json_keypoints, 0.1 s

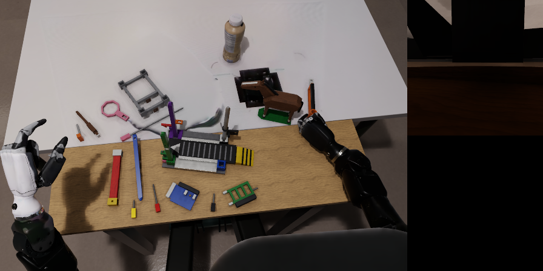R 588 -316 13, 93 -24 -27, 25 97 0, 19, tips -1 95 170, -1 136 178, -14 100 120, -32 100 120, -50 102 118. L 422 342 321, 80 -60 1, 37 51 78, 45, tips -1 93 167, -6 151 175, 7 102 116, 26 106 115, 44 111 111. Camera 117 64 872, 44 -3 -90, -8 -100 0
{"right": {"points": [476.2, -287.1, 45.9, 582.8, -335.2, 12.9, 592.7, -297.6, 13.0], "thumb": [-0.6, 94.6, 170.3], "index": [-1.2, 136.2, 177.9], "middle": [-14.3, 100.1, 119.8], "ring": [-32.0, 99.9, 119.5], "little": [-50.3, 102.4, 118.4]}, "left": {"points": [325.8, 414.2, 319.6, 433.7, 358.5, 346.5, 409.8, 325.6, 295.7], "thumb": [-1.5, 92.5, 166.7], "index": [-5.6, 151.0, 174.9], "middle": [7.3, 102.1, 116.0], "ring": [26.2, 106.3, 114.8], "little": [44.2, 110.9, 111.4]}}

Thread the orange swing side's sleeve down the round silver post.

{"right": {"points": [477.8, -287.1, 49.2, 587.0, -326.2, 17.1, 592.1, -306.9, 17.1], "ring": [-32.0, 100.0, 119.4]}, "left": {"points": [325.6, 414.2, 319.8, 434.4, 360.0, 348.8, 408.6, 324.3, 293.8], "index": [-5.5, 150.2, 174.9]}}
